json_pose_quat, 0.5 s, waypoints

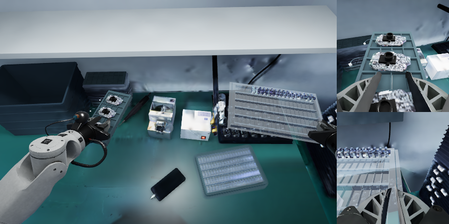R 418 -493 426, 86 -19 -48, -22 -98 -1, 10. L 468 254 385, 81 -23 -54, -27 -96 0, 42. Camera 67 6 995, 58 1 -82, 0 -100 -2
{"right": {"position": [0.418, -0.493, 0.426], "rotation": [0.053, 0.855, -0.094, 0.507], "gripper": 0.010}, "left": {"position": [0.468, 0.254, 0.385], "rotation": [0.067, 0.869, -0.119, 0.475], "gripper": 0.042}}

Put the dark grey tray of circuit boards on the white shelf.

{"right": {"position": [0.467, -0.366, 0.561], "rotation": [0.017, 0.857, -0.031, 0.513], "gripper": 0.000}, "left": {"position": [0.477, 0.234, 0.572], "rotation": [0.004, 0.875, -0.008, 0.484], "gripper": 0.000}}
